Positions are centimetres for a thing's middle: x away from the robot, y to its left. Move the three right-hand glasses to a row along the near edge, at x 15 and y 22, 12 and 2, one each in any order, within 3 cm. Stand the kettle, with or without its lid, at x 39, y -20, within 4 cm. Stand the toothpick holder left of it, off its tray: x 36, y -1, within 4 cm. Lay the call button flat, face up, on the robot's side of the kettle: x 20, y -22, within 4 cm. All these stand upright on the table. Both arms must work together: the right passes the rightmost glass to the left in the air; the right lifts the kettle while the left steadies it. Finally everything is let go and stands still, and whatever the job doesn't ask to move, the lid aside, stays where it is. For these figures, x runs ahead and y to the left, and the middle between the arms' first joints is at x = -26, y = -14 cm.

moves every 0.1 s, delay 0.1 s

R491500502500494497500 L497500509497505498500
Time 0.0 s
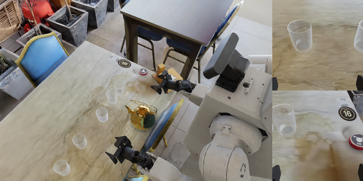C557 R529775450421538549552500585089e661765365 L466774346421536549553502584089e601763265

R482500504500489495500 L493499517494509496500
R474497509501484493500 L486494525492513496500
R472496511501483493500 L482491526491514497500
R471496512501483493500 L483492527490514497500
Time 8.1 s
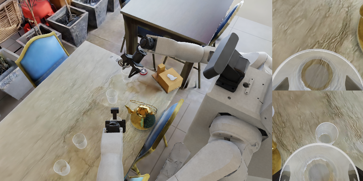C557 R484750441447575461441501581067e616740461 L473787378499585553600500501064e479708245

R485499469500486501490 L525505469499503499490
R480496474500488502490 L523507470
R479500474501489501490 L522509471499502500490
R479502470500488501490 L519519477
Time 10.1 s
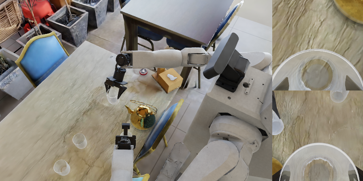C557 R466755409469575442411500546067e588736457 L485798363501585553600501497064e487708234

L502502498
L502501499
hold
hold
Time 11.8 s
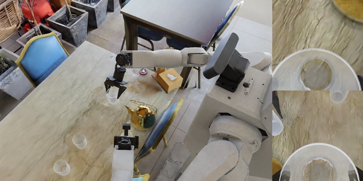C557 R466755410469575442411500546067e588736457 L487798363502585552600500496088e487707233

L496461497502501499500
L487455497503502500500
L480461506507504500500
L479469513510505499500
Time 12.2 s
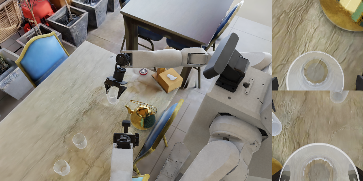C557 R466755410469575442411500546067e588736457 L486782363507582557600497492088e487702230

L476477516511506499500
L477479518511507498500
L475479520511507498500
L475478522512507498500
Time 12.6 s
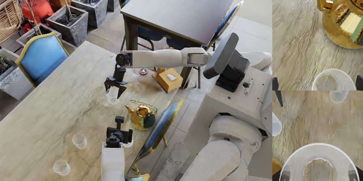C557 R466755410469575442411500546067e588736457 L478774369517571568598495481088e485700231

L477479523512507498500e495508511
L478480522512507498500e495510513
L480482522512507497500
L484488518510507496500
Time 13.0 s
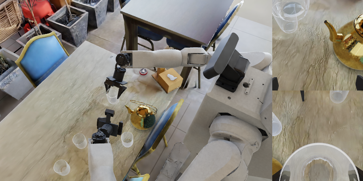C557 R466755410469575442411500546067e588736457 L469765379527557577595497469088e482702236

L480483521511507497500
L479478523512507497500
L480480523511506498500
L486485520509505499500
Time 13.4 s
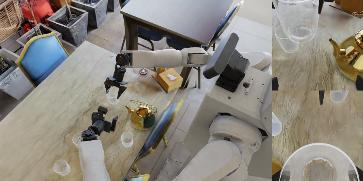C557 R466755410469575442411500546067e588736457 L462759386537543582591498459088e480706243

L491490516506504499500
L493493512504503498500
L496496510503501499500e500509510
L498498510e501509508
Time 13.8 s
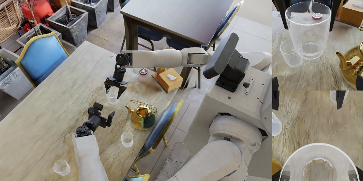C557 R466755410469575442411500546067e588736457 L459755391541537583590499456088e478708249

L502501508501501500500
L505508506
L503506506501501499500
L502503507
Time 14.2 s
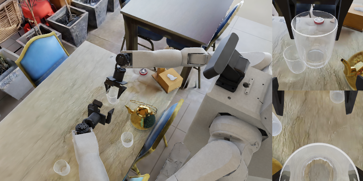C557 R466755410469575442411500546067e588736457 L459755395542535584589500455088e477710252

L502502506
L501501503
hold
hold
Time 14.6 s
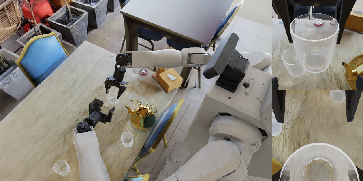C557 R466755410469575442411500546067e588736457 L460756396543534584589500454088e477711253

hold
L503504507
L507508515
L512512523
L516513525
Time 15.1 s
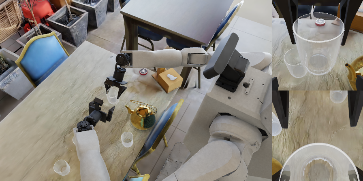C557 R466755410469575442411500546067e588736457 L461758401542535584589501455088e477713256

L512509516
L509508513
L506508514
L506509513
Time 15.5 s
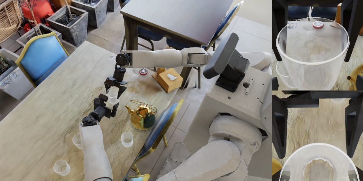C557 R466755410469575442411500546067e588736457 L464761407542534584589500455088e476716262

L508507512
L508505509
L505505508e503509507
L503505507e503508506
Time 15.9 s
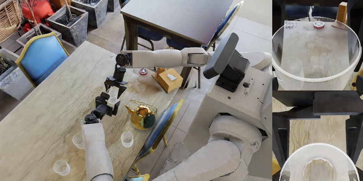C557 R466755410469575442411500546067e588736457 L466763411543535583589500454088e476718265

L506506506
L506505506
L505504507
L503503504500500500460
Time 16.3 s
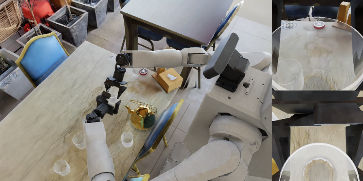C557 R466755410469575442411500546067e588736457 L468764413543534584589500454088e477720267

L502502502500501500460
L501502500500500500466
L500502500500500500477
L501502499499500500477
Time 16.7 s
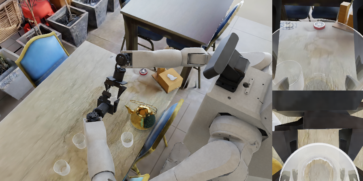C557 R466755410469575442411500546067e588736457 L468764414543534584589500454064e477721267

L501502500499500500477
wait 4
R500500500500500500523
R500500500500500500523
R500500500500500500519
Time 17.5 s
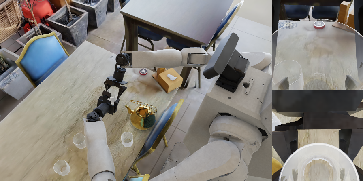C557 R466755410469575442411500547086e588736457 L469766413543536583589499454064e477721267

L499495501
L498494502
L498495501
L499497501
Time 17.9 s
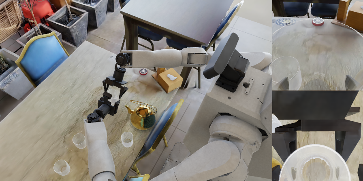C557 R466755410469575442411500547088e588736457 L469766413543536583589499454064e477721267

R504492507 L498502492
R507484514 L496505484
R511477520500502501500 L496509477500501500490
R514476527501505501500 L493513470
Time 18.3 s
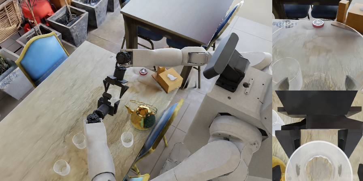C557 R468749412469574441411500546088e590735459 L468766410544534583588500453064e478720265

R521484527501510499500 L494515469
R525492525500514498500 L495515470
R529502521500517497500 L496515470499501500490
R530507520500518496500 L496514471
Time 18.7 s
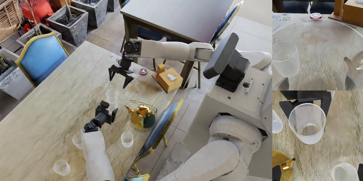C557 R475742423458575448422500562088e601734463 L466771399544534583588500453064e480719257

R531509517500518497500 L495514471499501500490e509502482
R531508517499518497500 L495514470e509502482
R531509517499518497486 L496516470
R532508523501519496486 L497517469499501500490
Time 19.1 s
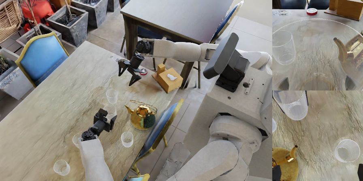C557 R485746427450575456438504578081e616733467 L464774389545534582587501452064e482719251

R533503534502523497494e552433544 L496515469
R538503538502526497500e554442534 L495514470
R543508540502528496500e557455522 L495514470499501500490
R546513538501529495500e556468512 L496514470
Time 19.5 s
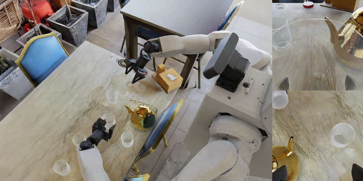C557 R492745436442576470457503590074e629720476 L463779378547534581586501450064e484717246

R547517533501528494500e553477504 L496514471
R545519529500526495500e548481501 L497514470
R542518525500524495500e542481500 L498514469499501499490
R538517523500521496500 L498514469
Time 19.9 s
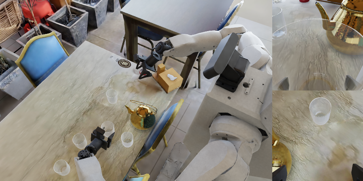C557 R506750448439579491491504599074e644712478 L462783367548534581586500448064e487716241

R533514521500518497500 L498514470e509500486
R530514520500518498500 L500514470e510500486
R530515518500518497500 L504516469499501500490
R530516517499518497500e519481501 L506517469
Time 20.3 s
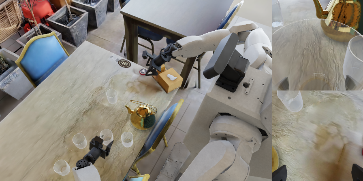C557 R518755456441580508518504598074e655706478 L461787357549533581585501448064e489715236

R529514519500518497500e518480501 L509515471
R529511522501518498500 L512514473498501500490
R527509521501518499500 L519513476
R530514519500518497500 L523512481
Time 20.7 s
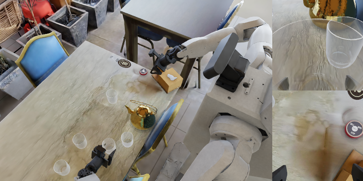C557 R528759465446581523544503590074e662700478 L465792347550535580585500447064e492714231

R530514519500518497500 L523516484
R529513518500518498500 L520521485
R529513519500518497500 L514524489
R528513518500518497500 L509523492
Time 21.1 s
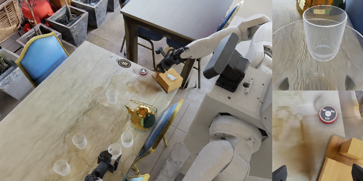C557 R540764473457583536566502575074e666696477 L473798342550535579584500446064e494713228

R517508511500511499500 L504515495
R514508510500508499500 L504508500e504508502
R514510512500509498500 L503504501e504507501
R512507516500510499500 L503505500
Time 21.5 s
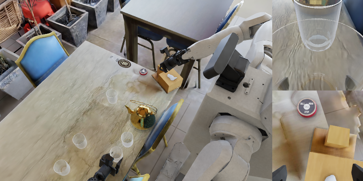C557 R548771475465585540576501565074e667693478 L473801342549535580585501447064e496715229

R505499518502509500500 L504507497
R502500517502507500500e494486506 L504506497
R501503514502506500500e492489506 L503505498
R500505513502505500500e491491506 L502504499
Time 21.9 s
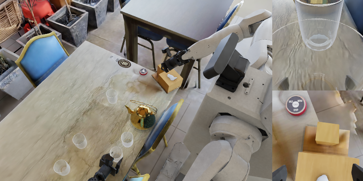C557 R549771478467584542579500561074e666690479 L473803341549535580585500448064e496716229

R499504514502505500500e491493506 L503504499
R498505515502505500500e491496505 L503504499
R497505515501504501500e492498504 L503504499
R496504513501504501500 L503504499
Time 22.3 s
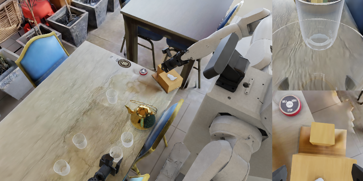C557 R550774482470584544582499557074e665688480 L473803342549535580585500447064e496717229

R495499509 L503504499
R496498503 L503503498
L503503498
L503503498
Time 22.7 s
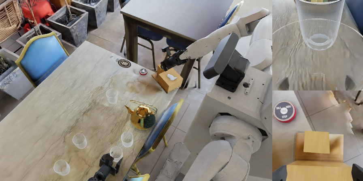C557 R549774484470584546583500555074e664688480 L473804342549535580585500447064e496717229

L502502499
hold
hold
hold
L500500500500501500526
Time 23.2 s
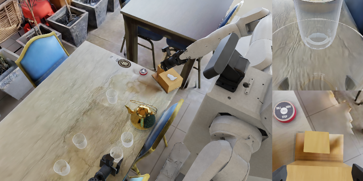C557 R549774484470584546583500555074e664688480 L474804341550535579585500447064e496717229

L500500500500501500526
L500500500500500500521
hold
hold
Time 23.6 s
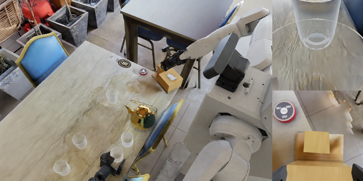C557 R549774484470584546583500555074e664688480 L474804341550535579584500446088e496717229

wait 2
L495489493
L490478486
L486465479
L480457476
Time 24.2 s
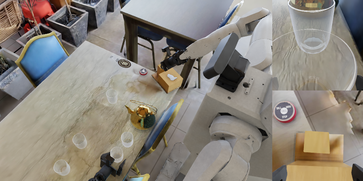C557 R549774484470584546583500555074e664688480 L474798338551534579584498446088e496712226

L484455486499498502500
L493459497498498502500
L502465508498498501500
L506468515498498501500
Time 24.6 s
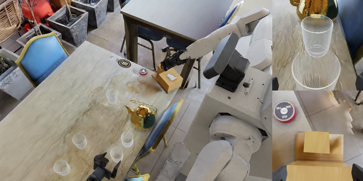C557 R549774484470584546583500555074e664688480 L470782335549537579585499448088e497702219

L505474522497497501500
L502477528497496502500
L498483532496496503500
L498488534496497503500
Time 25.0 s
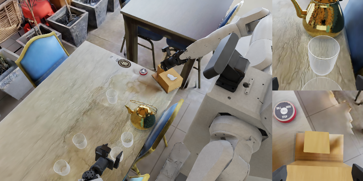C557 R549774484470584546583500555074e664688480 L471774345543543579588497453088e496700220

L497492537496496502500e495517514
L498494539496496502500e494521516
L501498538496496501500
L504505534495497500500
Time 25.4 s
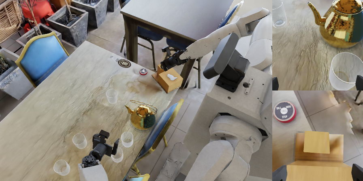C557 R549774484470584546583500555074e664688480 L468771359536550579592497460088e493705225

L499501537496497502500
L494497540497496503500
L493497540497496502500
L494499538496496502500
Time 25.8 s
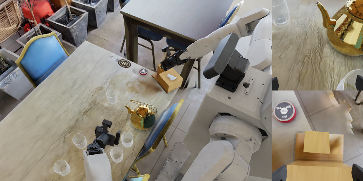C557 R549774484470584546583500555074e664688480 L467773373531556577594496465088e489712234

L494500538496496502500
L495499538496496502500
L495501538496496502500
L495501538496496502500
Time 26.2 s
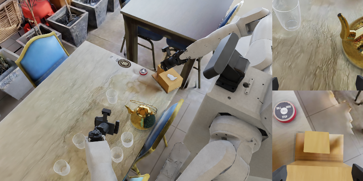C557 R549774484470584546583500555074e664688480 L464774386524562575596496472088e486719245

L495501538496496502500e495520535
L495500539496496503500e496519536
L496500540496496502500
L499503538495497501500
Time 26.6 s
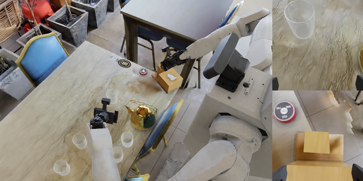C557 R549774484470584546583500555074e664688480 L462776400517568571598497479088e483725258

L495500538496496502500
L494498538497496503500
L497498525498498502500
L499501521498499501500
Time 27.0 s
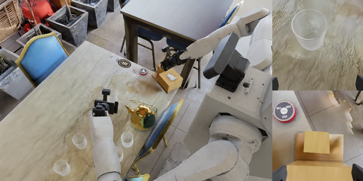C557 R549774484470584546583500555074e664688480 L460776414512572569599499484088e482729271

L498504519498498501500
L495505519498497501500
L500501516
L502502513
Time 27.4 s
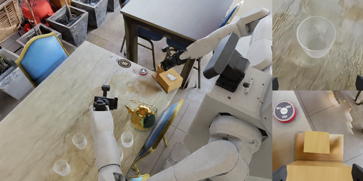C557 R549774484470584546583500555074e664688480 L459778419510574567599499487088e481730277

L500504510
L498505508499499501500
L499504507e496496508
L500503508e495495508
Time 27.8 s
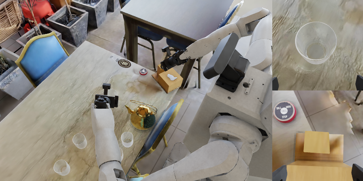C557 R549774484470584546583500555074e664688480 L459781422509575566599499487088e481731281

L499501508
L497500508
L499499505
L500499503
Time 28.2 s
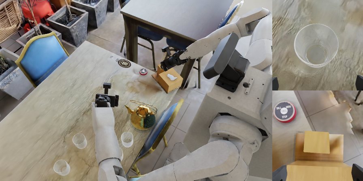C557 R549774484470584546583500555074e664688480 L459782424509574566599499487088e480730283

L500499502
L499499501
hold
L500499502
L500499501
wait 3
R498507503 L501506507
R495514507500501500500 L501513514
R493521510500502500500 L504519520
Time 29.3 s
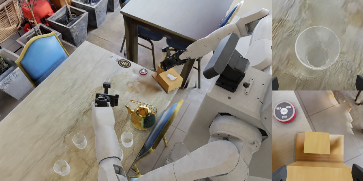C557 R548776486470584546584500555074e662689480 L458784426508574566599499488088e481731286

R492524509500503500500 L506520522
R496518504 L504512515
R496515503 L502510512
R496514504500501500500 L502511512
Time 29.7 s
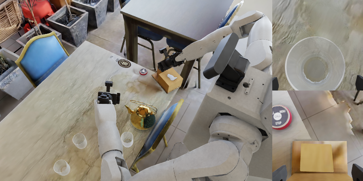C557 R545783488471584546585500553074e658694481 L461790434510574567599499487088e483734293

R496514506 L499512511
R497513504 L502510509
R498510501499501499500 L503506509
R499509502 L502505507
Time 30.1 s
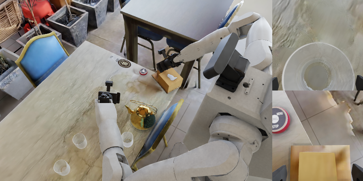C557 R544787491472583547586500551074e656696481 L460794437509574566599499488088e484735297

R499508502 L500506506
R499508502 L501506505
R498508501 L501506505
R499508501500501500500 L502505506
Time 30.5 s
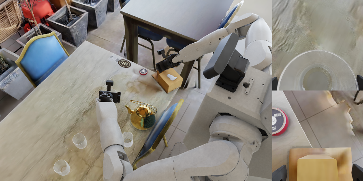C557 R543789492473584548586499551074e655697481 L460796439509574566599499488088e484736300

R500506500e494498502 L501503504
R500504499500500500460e496497502 L501501502499500500460
R497498501500500500460 L500500500499500500460
R494494503501500501460 L499500500500500500466
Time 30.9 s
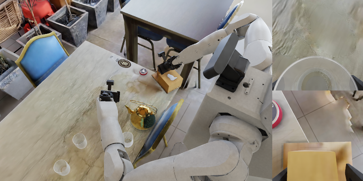C557 R545792491474584547586499550041e654697481 L460797440509575566599499488065e485736301

R497497502500500501471 L499500500500500500476
R499500500500500500472 L499500500500500500476
R501501500500500500472 L500500500500500500476
hold
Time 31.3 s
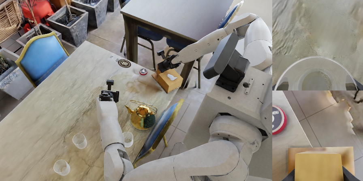C557 R543791492473584547586499550041e654697482 L460797440509574566599499488065e484735300

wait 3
R497487499 L499487496
R494474497 L499474493
R484473493500496501490 L497462492
R478478493501492501490 L490458489
R481486493500493500490 L490462489
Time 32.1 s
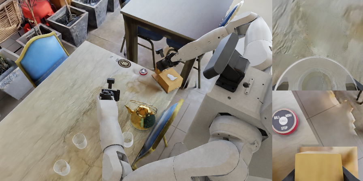C557 R539783490471584546584500554041e652696482 L461786437509575565599500487065e482733296

R476493488500491500490 L492468483
R468498484500488500490 L494473477
R463499482500487501490 L492480470
R463499482499487501490 L487485466
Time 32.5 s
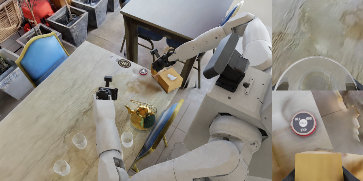C557 R528781485465584542575499566041e647698483 L459776430509575566599500487065e479729288

R465499483500487500490 L487491464500498500490
R465499484500487500490 L489495463
R465499483500487501490 L492498463
R465499483500487501490 L493501462
